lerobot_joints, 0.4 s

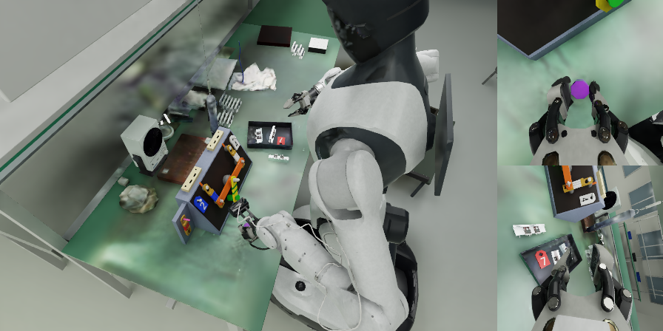R joints -151 -40 127 -122 -112 -15 -39, 273 -282 201, 60 73 -34, 62 -15 77, 36. L joints 123 -57 -77 -125 73 2 -41, 240 212 28, 51 -23 -83, -41 -91 0, 32. Camera 48 628 995, 26 -56 -79, -91 -41 0
{"right_j1.pos": -151.3, "right_j2.pos": -40.2, "right_j3.pos": 127.1, "right_j4.pos": -121.5, "right_j5.pos": -111.9, "right_j6.pos": -15.3, "right_j7.pos": -38.9, "right_grip.pos": 30, "left_j1.pos": 122.6, "left_j2.pos": -57.2, "left_j3.pos": -77.4, "left_j4.pos": -125.1, "left_j5.pos": 72.6, "left_j6.pos": 2.3, "left_j7.pos": -41.3, "left_grip.pos": 27}

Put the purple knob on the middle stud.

{"right_j1.pos": -151.3, "right_j2.pos": -40.2, "right_j3.pos": 127.1, "right_j4.pos": -121.5, "right_j5.pos": -111.9, "right_j6.pos": -15.3, "right_j7.pos": -38.9, "right_grip.pos": 30, "left_j1.pos": 123.3, "left_j2.pos": -57.0, "left_j3.pos": -77.8, "left_j4.pos": -126.4, "left_j5.pos": 73.0, "left_j6.pos": 2.7, "left_j7.pos": -41.6, "left_grip.pos": 0}
